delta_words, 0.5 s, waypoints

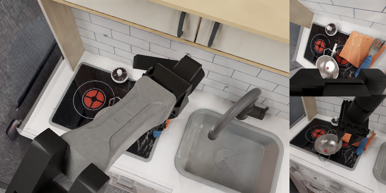R -23 704 227, -32 90 31, 94 33 2, 34. Camera 824, 0 92 40, 100 0 0

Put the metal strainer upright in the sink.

R left 6 down 21 away 11 tipaway 1 ccw 1
